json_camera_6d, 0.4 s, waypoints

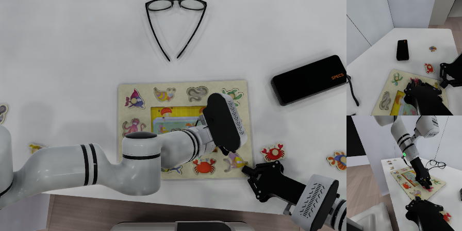R 160 119 821, -69 -29 67, 52 -84 17, 0. L 135 32 832, 57 -9 82, 33 94 -12, 19. Camera 852, -4 -23 -97
{"right": {"position": [0.160, 0.119, 0.821], "rotation": [-0.510, -0.463, -0.725, 0.516, -0.839, 0.174], "gripper": 0.000}, "left": {"position": [0.135, 0.032, 0.832], "rotation": [0.757, -0.334, -0.562, 0.326, 0.938, -0.119], "gripper": 0.019}}

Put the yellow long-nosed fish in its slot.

{"right": {"position": [0.162, 0.112, 0.805], "rotation": [-0.532, -0.453, -0.716, 0.491, -0.853, 0.174], "gripper": 0.000}, "left": {"position": [0.120, 0.027, 0.813], "rotation": [0.715, -0.482, -0.507, 0.468, 0.868, -0.166], "gripper": 0.025}}
